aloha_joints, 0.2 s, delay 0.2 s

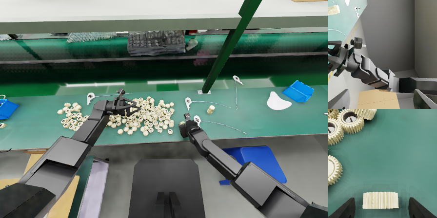R joints 2 20 42 -89 -19 -18 28, 461 -100 20, 67 25 -70, 36 -93 1, 51. L joints 12 -28 -20 70 125 -24 -83, 483 159 204, 1 -100 9, -14 8 99, 60. Torso joints 22. Base. Camera 218 24 641, 50 0 -87, 0 -100 0
[0.202, -0.483, -0.350, 1.227, 2.182, -0.411, -1.446, 0.60, 0.028, 0.348, 0.725, -1.551, -0.327, -0.313, 0.493, 0.51, 0.022, 0.000, 0.000, 0.000]

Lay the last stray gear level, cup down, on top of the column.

[0.202, -0.483, -0.350, 1.227, 2.182, -0.411, -1.446, 0.60, 0.026, 0.346, 0.726, -1.544, -0.327, -0.313, 0.491, 0.49, 0.022, 0.000, 0.000, 0.000]
